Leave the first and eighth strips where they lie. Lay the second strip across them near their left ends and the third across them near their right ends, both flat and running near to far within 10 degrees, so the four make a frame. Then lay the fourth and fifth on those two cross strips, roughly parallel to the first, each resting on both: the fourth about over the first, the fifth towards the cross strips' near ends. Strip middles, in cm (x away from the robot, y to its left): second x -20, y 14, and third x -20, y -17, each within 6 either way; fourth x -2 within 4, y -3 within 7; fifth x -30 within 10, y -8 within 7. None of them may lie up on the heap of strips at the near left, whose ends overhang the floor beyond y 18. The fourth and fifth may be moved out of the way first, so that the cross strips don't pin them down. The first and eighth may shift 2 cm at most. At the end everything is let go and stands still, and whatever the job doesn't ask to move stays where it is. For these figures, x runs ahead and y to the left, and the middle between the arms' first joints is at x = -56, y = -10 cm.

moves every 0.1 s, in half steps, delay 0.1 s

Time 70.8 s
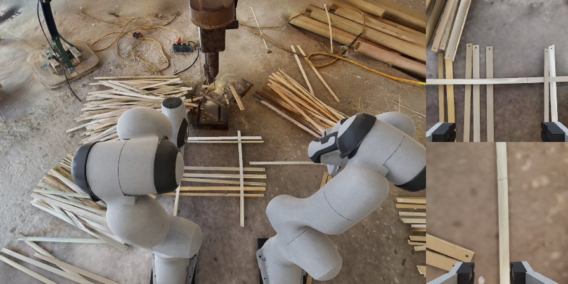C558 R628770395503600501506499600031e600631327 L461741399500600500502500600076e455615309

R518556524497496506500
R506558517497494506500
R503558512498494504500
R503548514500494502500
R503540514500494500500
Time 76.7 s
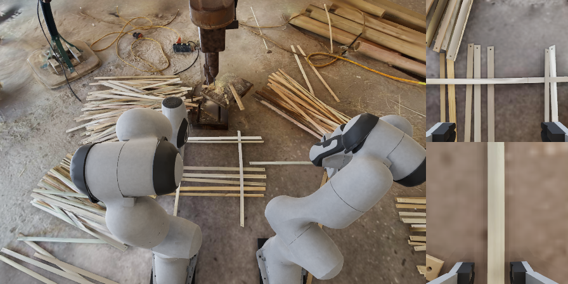C558 R630783398500600500503500600031e607641334 L461740399500600500502500600076e455615308

R502506504
R502506504
R502506504
R502508504
R502506504
R502502504
R502498504
R502498504
R502498504
R502498504500502500469
R502498504500502500469
R502498502500500500485
R500498500500500500486
R500498500500500502486
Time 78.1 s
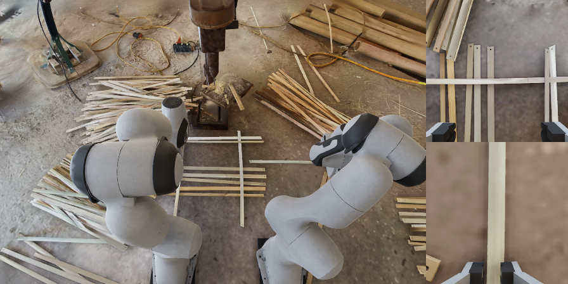C558 R630783398500600500504500600014e607641334 L461740399500600500502500600076e455615308

R500498500500500502486
R500482500
R500464498
R498440498
R499420492
R486426480
R471440469
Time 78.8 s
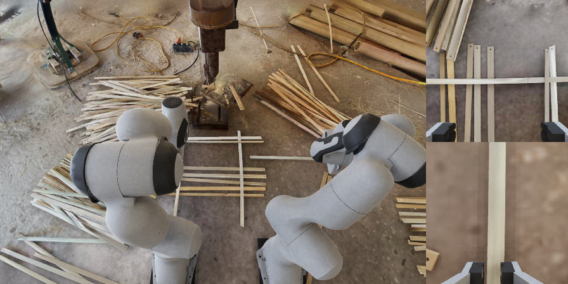C558 R631777401500600502505498600014e606639332 L461740399500600500502500600076e455615308

R434458453494496501490
R407470442494496501490
R378474433
R361472429
R345472426
